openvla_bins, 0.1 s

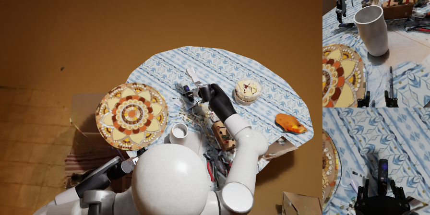R 174 -95 1395, -22 -10 97, 92 -37 17, 56. L -72 256 1246, 45 -11 88, 50 85 -15, 39. Camera 1320, 1 -39 -92

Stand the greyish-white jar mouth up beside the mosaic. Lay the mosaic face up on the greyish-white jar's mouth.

127 130 123 129 126 126 209 121 127 130 133 124 130 146
